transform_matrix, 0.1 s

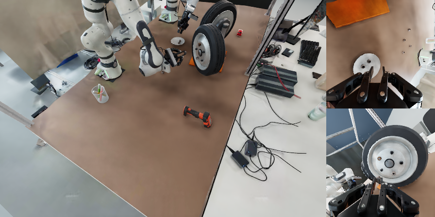R 504 -252 197, 44 90 -1, 68 -34 -65, 20. L 290 132 118, -17 -51 -84, -33 -77 54, 33. Camera 853 -1130 863, -29 48 -83, 87 50 -2
right matrix: 0.583 0.682 0.442 0.504 -0.280 -0.342 0.897 -0.252 0.763 -0.646 -0.009 0.197; gripper: 0.020
left matrix: 0.928 -0.333 -0.167 0.290 -0.370 -0.775 -0.512 0.132 0.041 0.537 -0.842 0.118; gripper: 0.033

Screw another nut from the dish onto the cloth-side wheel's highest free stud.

right matrix: 0.462 0.724 0.511 0.549 -0.277 -0.430 0.859 -0.268 0.842 -0.539 0.002 0.179; gripper: 0.000
left matrix: 0.912 -0.386 -0.136 0.293 -0.407 -0.820 -0.402 0.124 0.043 0.422 -0.906 0.095; gripper: 0.034
